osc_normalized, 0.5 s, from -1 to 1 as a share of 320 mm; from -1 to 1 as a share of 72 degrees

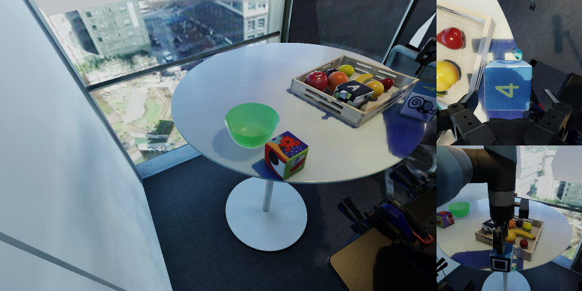R 387 -238 116, -1 0 -100, -90 -43 1, 85. Camera 150 525 463, 66 -24 -72, -42 -90 -9

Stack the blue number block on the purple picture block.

[0.007, 0.011, -0.058, -0.001, -0.001, -0.024, -0.99]
